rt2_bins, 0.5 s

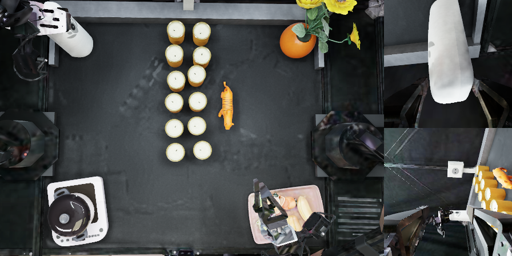R -92 -161 226, 95 30 0, 2 -5 -100, 55. L 299 325 181, 36 -5 -93, 10 99 -2, 54. Camera -9 6 856, 7 -3 -100, 0 -100 3

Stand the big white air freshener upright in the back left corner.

0 128 128 128 128 128 128 1 127 127 143 129 129 127 0
